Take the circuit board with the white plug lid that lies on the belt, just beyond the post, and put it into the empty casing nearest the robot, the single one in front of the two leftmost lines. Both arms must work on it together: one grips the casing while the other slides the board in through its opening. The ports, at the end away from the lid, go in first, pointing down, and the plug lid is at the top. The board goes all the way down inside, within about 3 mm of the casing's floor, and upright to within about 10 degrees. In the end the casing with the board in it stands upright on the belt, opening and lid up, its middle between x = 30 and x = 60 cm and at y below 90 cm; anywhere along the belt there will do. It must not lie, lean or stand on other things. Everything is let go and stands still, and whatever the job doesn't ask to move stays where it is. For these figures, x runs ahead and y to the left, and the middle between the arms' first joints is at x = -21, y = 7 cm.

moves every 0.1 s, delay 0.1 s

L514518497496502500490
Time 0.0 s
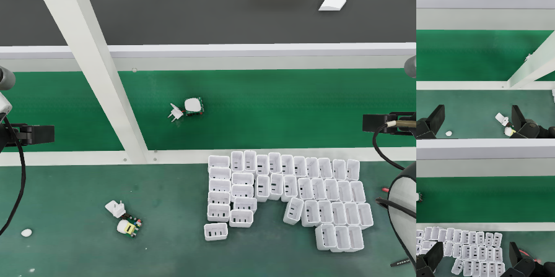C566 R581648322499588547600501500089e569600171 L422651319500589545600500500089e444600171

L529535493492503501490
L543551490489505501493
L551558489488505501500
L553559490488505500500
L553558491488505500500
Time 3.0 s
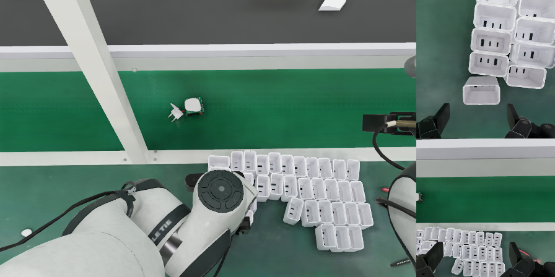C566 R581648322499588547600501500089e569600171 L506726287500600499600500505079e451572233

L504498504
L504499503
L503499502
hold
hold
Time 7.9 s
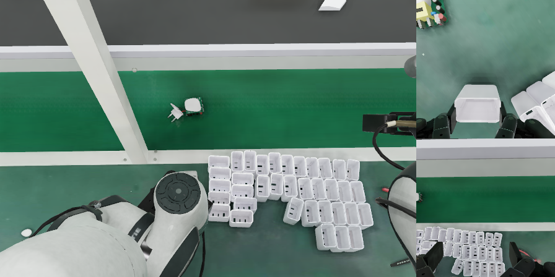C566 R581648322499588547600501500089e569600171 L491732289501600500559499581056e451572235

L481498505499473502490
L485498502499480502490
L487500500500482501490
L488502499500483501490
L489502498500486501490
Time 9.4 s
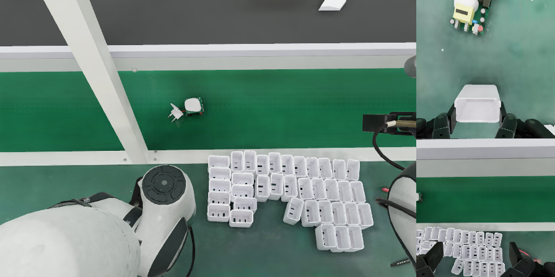C566 R581648322499588547600501500089e569600171 L485734292500600500518500598056e452573239

L498500499
hold
hold
hold
hold
R488513506499507504500 L500499501500500500521
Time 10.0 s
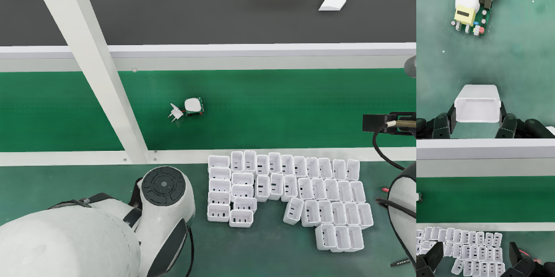C566 R581648322499588547600501500089e569600172 L484734292500600500518500598056e452573239

R477525513498514508500 L500499501500500500521
R466536519497520511500 L500499501500500500521
R460543523496522512500 L500499501500500500513
R459545524496524513500
R459545524496524514500
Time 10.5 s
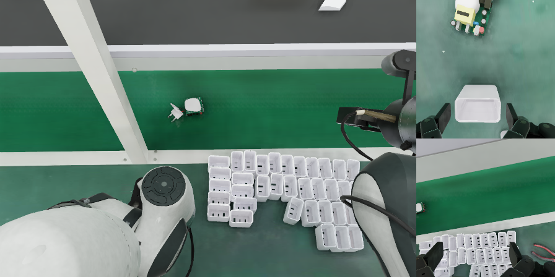C566 R572657326498589546598511482089e567595176 L484734292500600500518500598076e452573239

R460544524496524514500 L499500501500500497500
R460544524496524514500 L498500500499500494500
R460544525496525514500 L497501500499500491500
R459544525496525514500 L497502499498502490500
R460545524497524515500 L497504498498502490500
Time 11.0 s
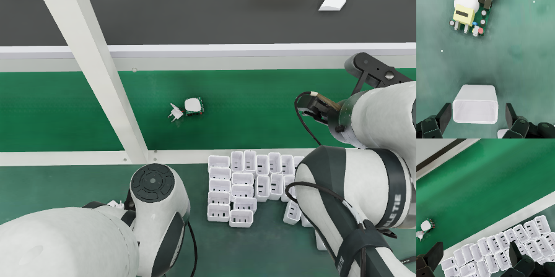C566 R558673334496590543585526454089e564583191 L484734293506600499516500599075e451573239

R461546524498524515500 L498505497498503490500
R463546523501523516500 L499505497498502489500
R466547523503523516500 L501506497497502489500
R468549521504523517500 L503506498497502489500
R470551520504523517500 L505506498496503488500
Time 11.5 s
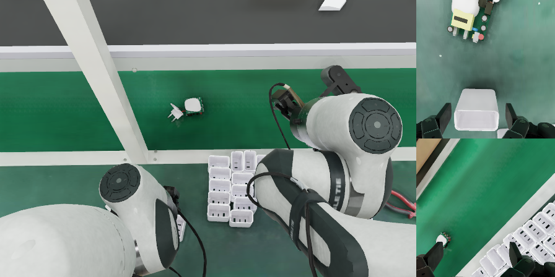C566 R545688342492588547562541434089e563574213 L481734293517599499516499599075e450573240

R470552521505522517500 L507505497496503487500
R471553521505522516500 L507505497496502487500
R470554526503521515500e480511605 L507505498496502487500
R469554531501519514500 L506505499497502487500
R465553540497514513500 L505505500497501487500
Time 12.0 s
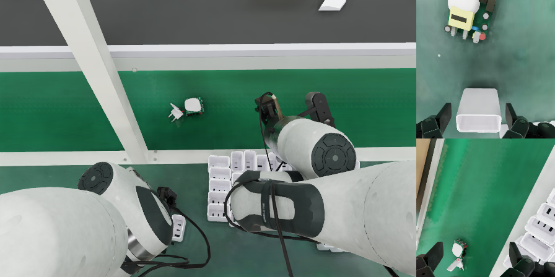C566 R534705347487582555534556424089e563573244 L481735292529596496517499599075e449573242

R463551547494510513500 L505505501497501487500
R461549554491508513500 L505505501497501487500
R462548557490506513500 L505505502497501487500
R462546555490505513500 L504505502497501487500
R461545551490505513500 L504505502497500487500
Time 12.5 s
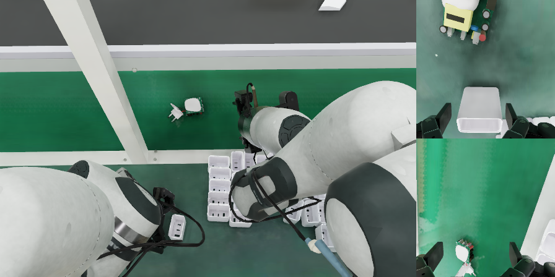C566 R520721361480584550517554417089e554582271 L481735292541591493518500598075e447573246

R461539543490505510500 L504505502498500488500
R460534535491504508500 L505505502498500488500
R460526527492503505500 L505504502499500489500
R462520521493503503500 L505504502499500490500
R466514516494503500500 L504504502499500490500
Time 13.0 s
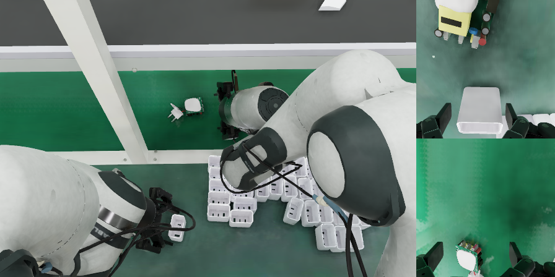C566 R507734373473586543509546412089e554594289 L481736292551586490518500598075e445574250

R469510513494503498500 L504504502499500491500
R471507511494503496500 L504504503499500491500
R473505510494503496500 L504504503499500492500
R477503510495503495500 L504504503499500492500
R481503511495503495500 L503504502499500493500
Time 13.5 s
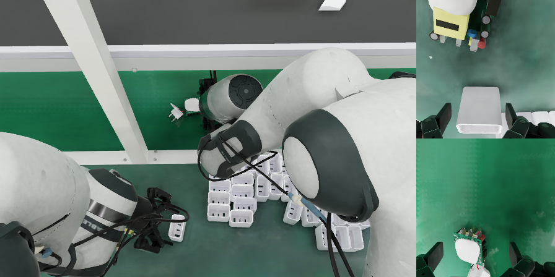C566 R496737376475589537509540409089e548597291 L482736292557582489518501598075e443574254

R484503510495503495500 L503504502499501493500
R485503510495502495500 L502504501499501493500
R487502510495502496500 L502503501500501494500
R489502509496502496500 L501503501500501494500
R493502507497503497500 L502503501500501495500
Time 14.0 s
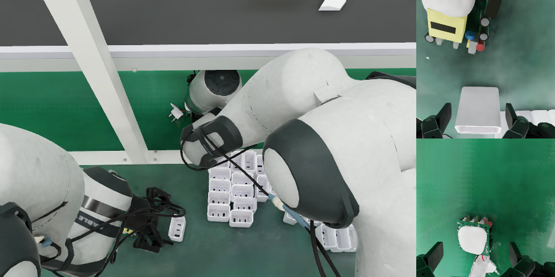C566 R489738379480592533511535407089e543599290 L482736292560579489517501599075e442575257

R496502505498503498500 L502503501500501496500
R498502503498503499500 L501503501500501497500
R500501502498502499500 L501503501
R501500502
R501500502
